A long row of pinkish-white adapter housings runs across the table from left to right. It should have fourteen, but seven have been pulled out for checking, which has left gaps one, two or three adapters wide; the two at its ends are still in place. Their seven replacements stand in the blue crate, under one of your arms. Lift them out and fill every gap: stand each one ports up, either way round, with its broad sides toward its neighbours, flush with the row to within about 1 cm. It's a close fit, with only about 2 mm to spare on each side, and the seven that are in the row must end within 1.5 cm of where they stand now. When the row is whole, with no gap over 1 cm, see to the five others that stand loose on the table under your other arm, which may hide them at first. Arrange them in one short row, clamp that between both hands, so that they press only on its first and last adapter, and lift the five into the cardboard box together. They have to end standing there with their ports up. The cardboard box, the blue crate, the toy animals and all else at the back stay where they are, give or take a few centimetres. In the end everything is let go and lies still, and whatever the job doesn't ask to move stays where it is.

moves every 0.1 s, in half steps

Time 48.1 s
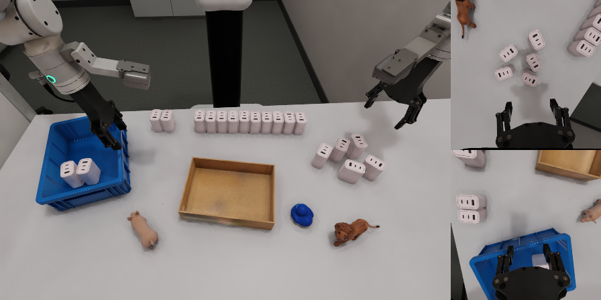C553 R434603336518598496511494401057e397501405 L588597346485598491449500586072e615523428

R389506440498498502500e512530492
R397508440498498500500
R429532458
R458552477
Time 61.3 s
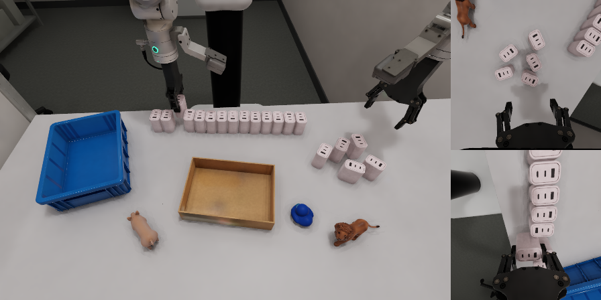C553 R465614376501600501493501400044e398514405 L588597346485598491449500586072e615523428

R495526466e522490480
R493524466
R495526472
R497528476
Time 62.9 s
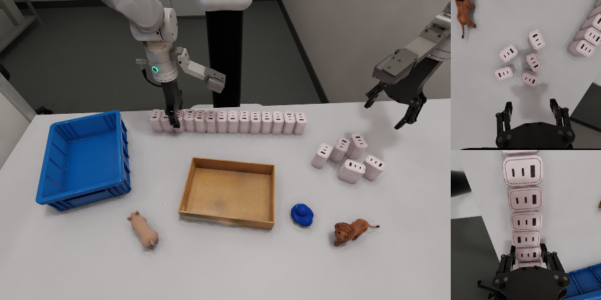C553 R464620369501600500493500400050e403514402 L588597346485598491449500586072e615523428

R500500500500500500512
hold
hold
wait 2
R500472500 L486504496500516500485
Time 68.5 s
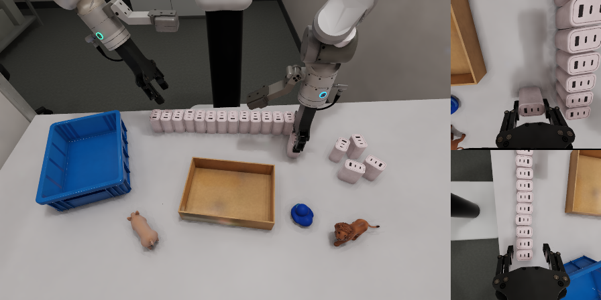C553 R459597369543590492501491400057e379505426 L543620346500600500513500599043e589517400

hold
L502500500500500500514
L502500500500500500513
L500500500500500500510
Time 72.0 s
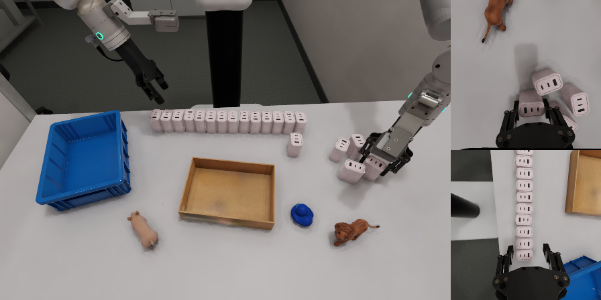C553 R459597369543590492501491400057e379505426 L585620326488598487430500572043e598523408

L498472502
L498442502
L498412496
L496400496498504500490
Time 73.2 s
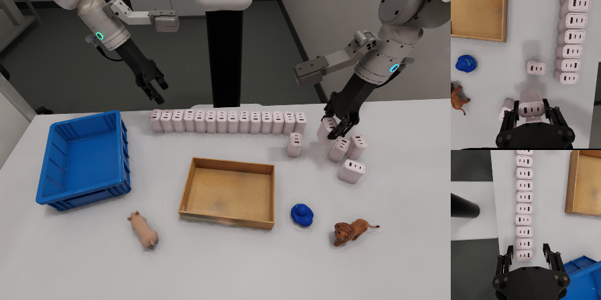C553 R459597369543590492501491400057e379505426 L555602342482598500502500600043e603511409

L449536525500536500490
L480562512500514498490
L498570506
L496562504
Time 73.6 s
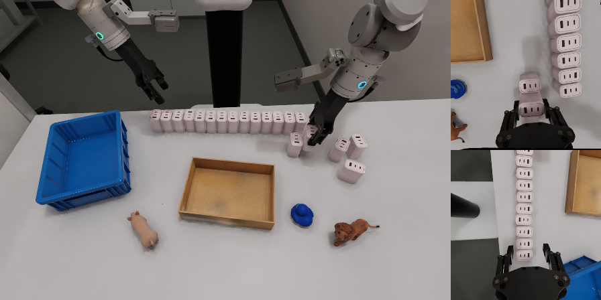C553 R459597369543590492501491400057e379505426 L550613344483598502513500599043e599515406

L498552502
L498548504
L500528502
L500510502
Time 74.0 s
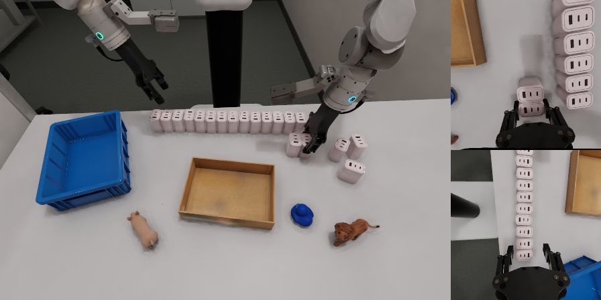C553 R459597369543590492501491400057e379505426 L549620345483598502513500599043e597518405

hold
hold
L502500498500500500514
L502500498500500500513
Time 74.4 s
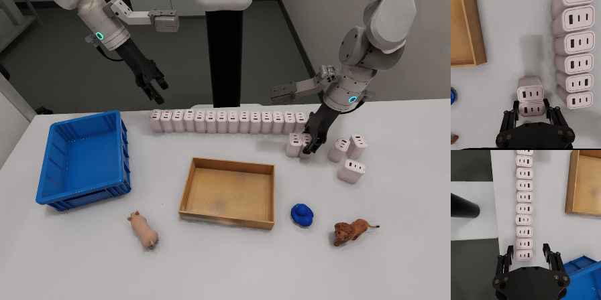C553 R459597369543590492501491400057e379505426 L549620345483598502513500599049e597518405

L500500498500500500510
L500500500
hold
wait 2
L500474500
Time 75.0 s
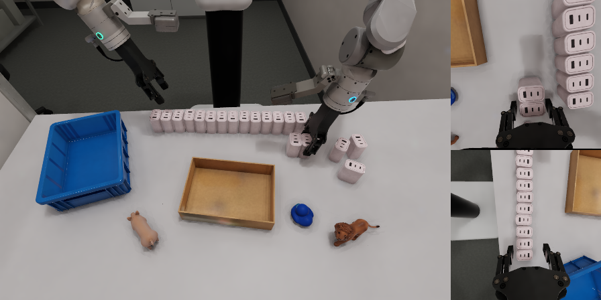C553 R459597369543590492501491400057e379505426 L550619345483598503513499599055e597518406

L500446500
L520426494498498504500
L540420495498494508500
L580450494498488514500
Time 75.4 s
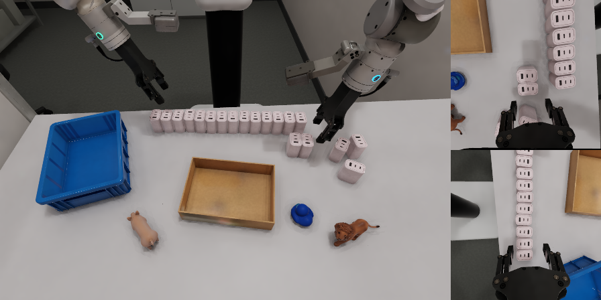C553 R459597369543590492501491400057e379505426 L556607345479598502510500599055e603513410

L604478494500484518500
L624502497502480516500
L618506496502480516500
L580528498500486512500
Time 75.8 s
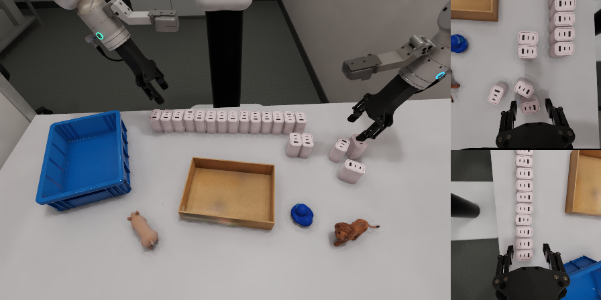C553 R459597369543590492501491400057e379505426 L577607344467595499499500600055e611513418

L546550499500492506500
L512536502
L504514500
L498500498
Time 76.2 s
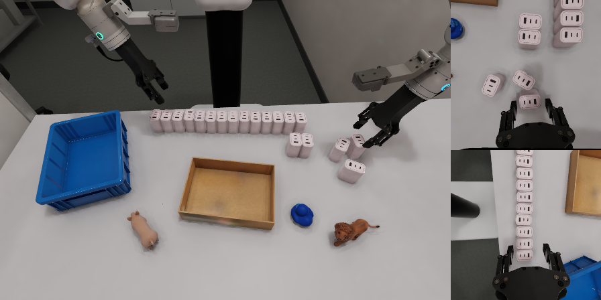C553 R459597369543590492501491400057e379505426 L581612344466594499497500600055e610515418

hold
hold
L498518500
L498536500
L498542502
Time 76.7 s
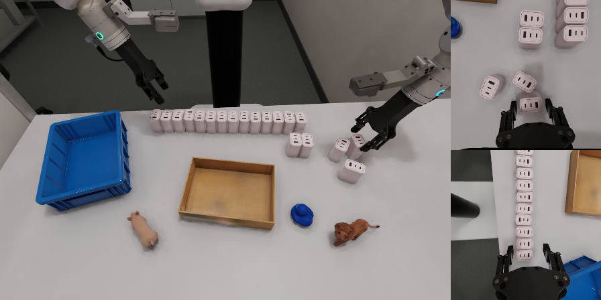C553 R459597369543590492501491400057e379505426 L581616344465594499497500600055e609517417

L500540502
L502522500500500500477
L502508502500500500477
L500500500500500500484
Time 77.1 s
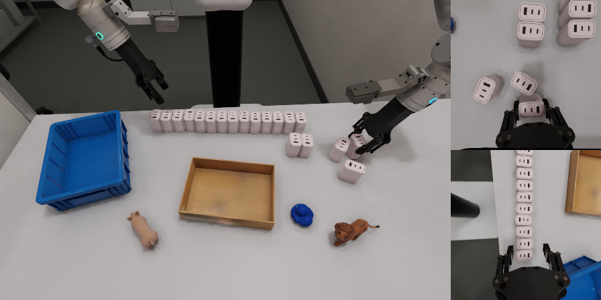C553 R459597369543590492501491400057e379505426 L581620344465594499497500600043e608519416

L500500500500500500489
L500500500500500500489
L500500500500500500489
L500470500
L500440500
L494410494
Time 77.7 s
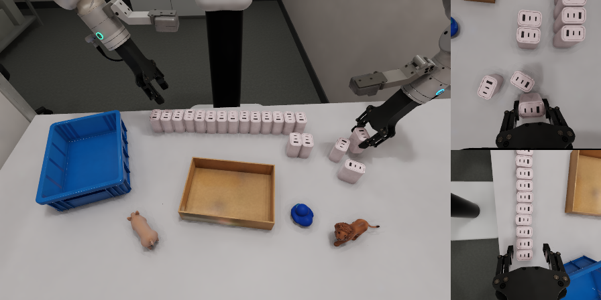C553 R459597369543590492501491400057e379505426 L581613345466594500497499600043e610516417

L488398494498502500490
L446430493498512500490
L408470492498518500490
L386494500500522500490
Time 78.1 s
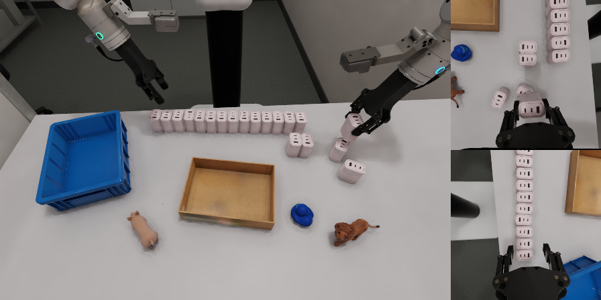C553 R459597369543590492501491400057e379505426 L569602344466594502505500600043e610512416

L390500498498522500490
L428530498498514500490
L468560499500506500490e473514473
L496574504e476518481
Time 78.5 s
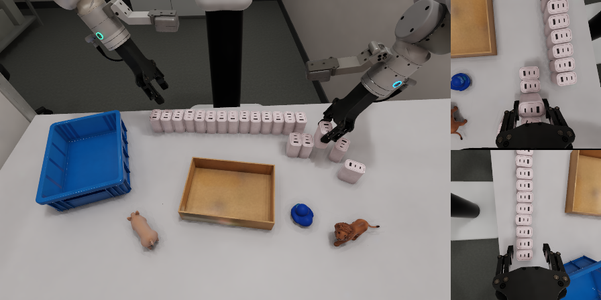C553 R459597369543590492501491400057e379505426 L556609343465594504513501599043e604514411

L500566502
L498554502
L496548504
L498528502
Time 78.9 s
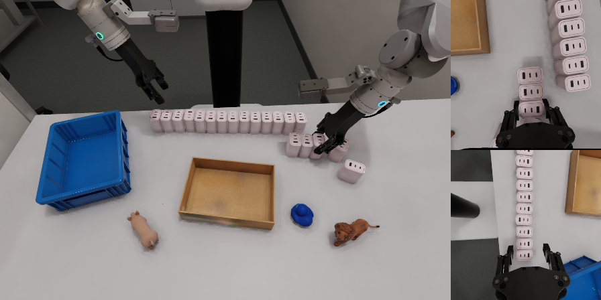C553 R459597369543590492501491400057e379505426 L555619344466594504513500599043e601518408

L500510502
hold
hold
L500500498500500500514
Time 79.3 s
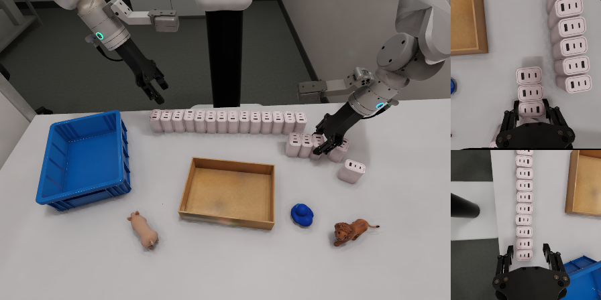C553 R459597369543590492501491400057e379505426 L555620344466594505513500599044e600519408

L500500498500500500513
L500500498500500500510
hold
hold
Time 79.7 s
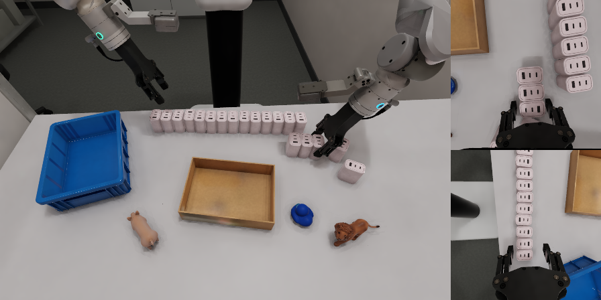C553 R459597369543590492501491400057e379505426 L556620344466594504513500599055e600518408

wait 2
L500472500
L500442500
L516422492498516500500
L532422491498534502500
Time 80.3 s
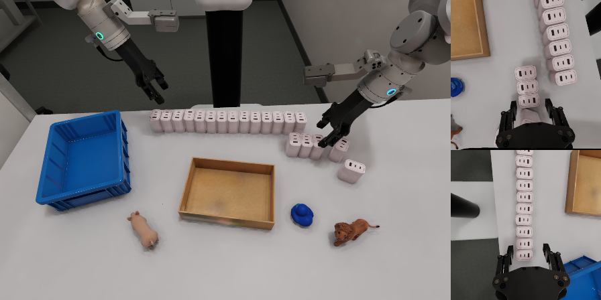C553 R459597369543590492501491400057e379505426 L557609344466594509522499598055e602514408

L558454485498550500500
L576488484498562500500
L558528487498544498500
L536554491498522498500e457518471
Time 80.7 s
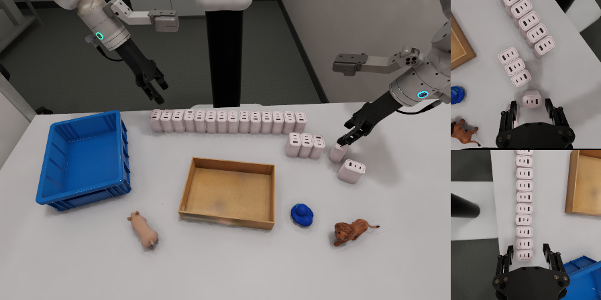C553 R459597369543590492501491400057e379505426 L568608342470594518554501584055e597514404

L514540502502508500500e472510481
L512514502
hold
hold
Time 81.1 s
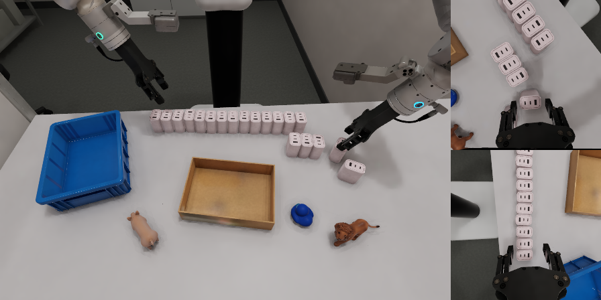C553 R459597369543590492501491400057e379505426 L570612342471594519556500583055e593516402

hold
L500520500
L500538500
L500544502
L502538502
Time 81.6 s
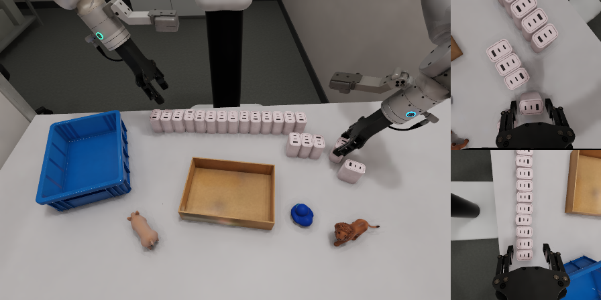C553 R459597369543590492501491400057e379505426 L570618342471594519556500583055e591519401

L502522502500500498476
L502508502500500498476
L500500500500500500484
L500500500500500500489
